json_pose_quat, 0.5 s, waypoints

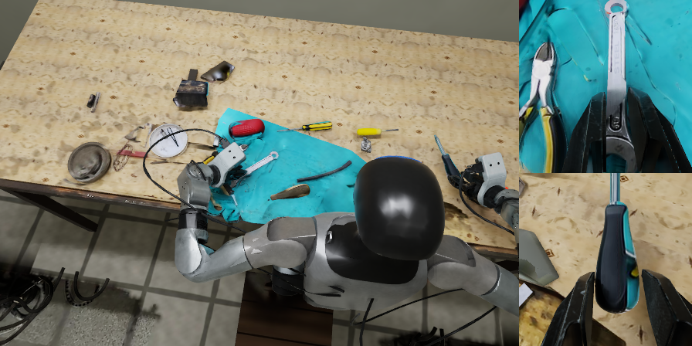R 243 -270 80, 67 31 -68, 38 -92 -5, 32. L 205 271 34, 49 -54 -69, -74 -68 1, 13. Camera -138 174 860, 38 5 -92, 14 -99 0
{"right": {"position": [0.243, -0.270, 0.080], "rotation": [0.101, -0.901, -0.166, -0.387], "gripper": 0.032}, "left": {"position": [0.205, 0.271, 0.034], "rotation": [0.161, 0.842, -0.368, 0.360], "gripper": 0.013}}

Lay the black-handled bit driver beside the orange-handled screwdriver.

{"right": {"position": [0.232, -0.352, 0.025], "rotation": [0.062, -0.913, -0.133, -0.382], "gripper": 0.000}, "left": {"position": [0.205, 0.272, 0.034], "rotation": [0.159, 0.842, -0.367, 0.360], "gripper": 0.012}}
